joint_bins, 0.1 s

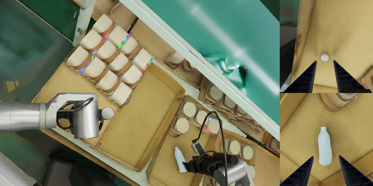R joints 6 -72 1 -130 -66 88 -93, 218 -368 103, 4 3 -100, 61 -79 0, 63. L joints -46 74 -46 -134 75 87 -75, 254 212 143, 0 1 -100, 100 9 0, 42. Camera 211 297 1003, 24 -32 -92, 27 -88 38

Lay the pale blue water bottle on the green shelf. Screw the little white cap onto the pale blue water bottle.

125 128 132 130 128 130 128 152 128 128 128 128 128 128 128 104
